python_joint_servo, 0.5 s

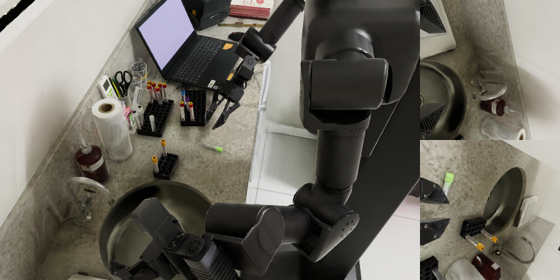R joints -11 -67 62 -106 -4 -16 6, 298 -99 70, 38 79 -48, 89 -17 42, 23. L joints 3 8 47 -130 -31 47 -91, 376 442 241, 76 -31 -58, -38 -92 -1, 103. Camera 145 741 932, 12 -66 -74, -98 -18 0
right.servo_j([-0.187, -1.165, 1.075, -1.858, -0.066, -0.285, 0.105])
right.gripper.move(0.023)
left.servo_j([0.057, 0.139, 0.819, -2.272, -0.545, 0.823, -1.597])
left.gripper.move(0.103)

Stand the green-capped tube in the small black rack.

right.servo_j([-0.342, -1.156, 1.085, -2.035, 0.127, -0.040, 0.404])
right.gripper.move(0.024)
